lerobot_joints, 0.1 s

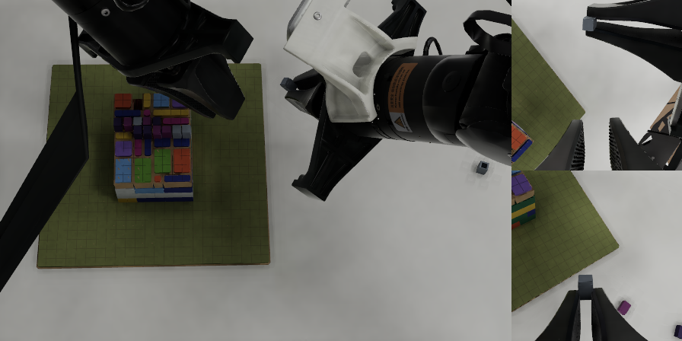R joints 34 99 -40 -33 -7 6, 311 -65 87, 46 45 -76, 84 -51 20, 6. L joints -27 113 -77 -44 61 27, 285 6 128, -24 -59 -77, -42 -65 63, 14. Camera -22 14 680, 41 -6 -91, -4 -100 4
{"right_j1.pos": 34.2, "right_j2.pos": 99.1, "right_j3.pos": -40.2, "right_j4.pos": -33.0, "right_j5.pos": -7.0, "right_j6.pos": 5.8, "right_grip.pos": 6, "left_j1.pos": -26.7, "left_j2.pos": 112.9, "left_j3.pos": -77.1, "left_j4.pos": -44.3, "left_j5.pos": 61.4, "left_j6.pos": 27.1, "left_grip.pos": 14}

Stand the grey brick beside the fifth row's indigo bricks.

{"right_j1.pos": 34.8, "right_j2.pos": 98.5, "right_j3.pos": -33.7, "right_j4.pos": -38.4, "right_j5.pos": -22.4, "right_j6.pos": 12.8, "right_grip.pos": 2, "left_j1.pos": -26.8, "left_j2.pos": 114.4, "left_j3.pos": -76.0, "left_j4.pos": -46.9, "left_j5.pos": 59.8, "left_j6.pos": 29.8, "left_grip.pos": 14}
